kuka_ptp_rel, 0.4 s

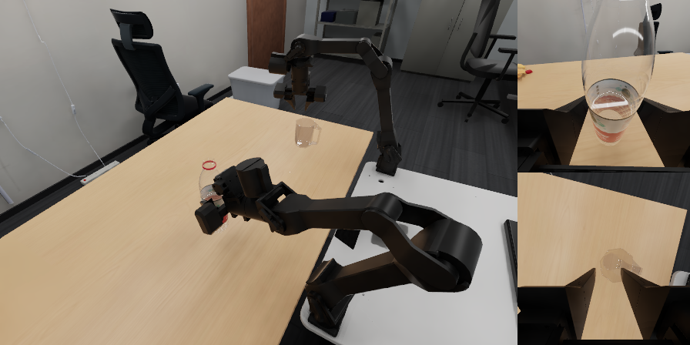R joints 10 110 105 -86 18 86, 359 -295 166, 4 -31 -95, -97 -25 4, 38. L joints -10 61 24 15 -3 -1, 342 251 147, 92 -12 -38, -13 -99 -1, 61. Camera -15 608 619, 41 -66 -62, -85 -53 0

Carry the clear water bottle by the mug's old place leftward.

R: GRIP(37.5)
L: PTP_REL {A1 14.95, A2 -9.50, A3 -3.98, A4 -5.80, A5 1.40, A6 0.51}
L: GRIP(58.0)
